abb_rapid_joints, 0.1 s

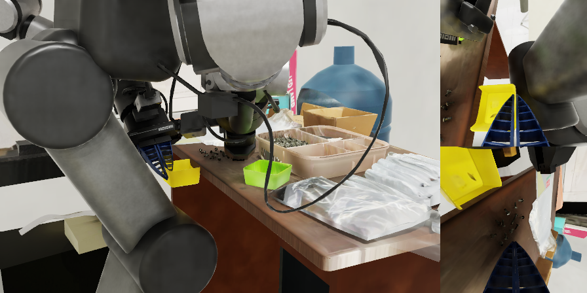R joints 6 -37 53 -118 168 -27 -6, 205 27 18, 38 69 -62, 30 54 79, 0. L joints 28 37 -28 -115 -110 -52 13, 60 52 -17, -2 -77 -64, -99 12 -11, 2. Camera -297 -723 267, 51 82 -26, 85 -53 0
T_ROB_R: MoveAbsJ [6.0,-37.1,52.7,-118.0,168.3,-26.9,-6.1], vmax, fine, tool0;
T_ROB_R: g_MoveTo 0.0;
T_ROB_L: MoveAbsJ [28.3,36.7,-27.8,-114.9,-110.4,-52.0,12.7], vmax, fine, tool0;
T_ROB_L: g_MoveTo 2.3;

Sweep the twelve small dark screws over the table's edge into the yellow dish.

T_ROB_L: MoveAbsJ [27.6,36.5,-27.6,-114.5,-110.3,-52.4,12.3], vmax, fine, tool0;
T_ROB_L: g_MoveTo 0.0;
